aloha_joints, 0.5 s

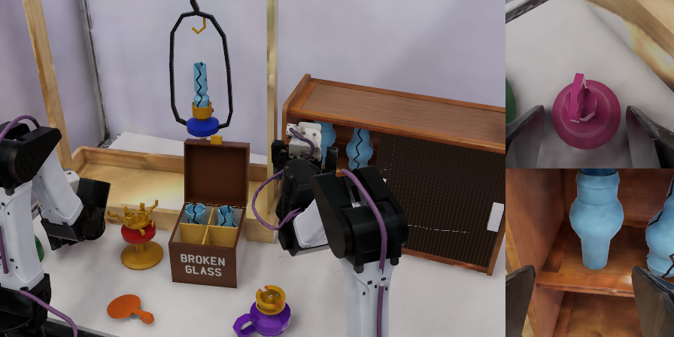R joints 34 104 49 69 31 -8, 459 -97 236, 98 6 20, 6 -100 0, 74. L joints 1 99 23 36 -51 -30, 308 433 21, 46 79 -41, 85 -53 -5, 60. Camera -545 -301 884, 79 26 -55, 31 -95 0
[0.020, 1.732, 0.409, 0.631, -0.889, -0.517, 0.70, 0.599, 1.821, 0.862, 1.203, 0.534, -0.137, 0.87]

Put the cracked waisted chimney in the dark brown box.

[-0.052, 1.628, 0.421, 0.492, -0.961, -0.593, 0.70, 0.598, 1.821, 0.862, 1.203, 0.534, -0.137, 0.87]
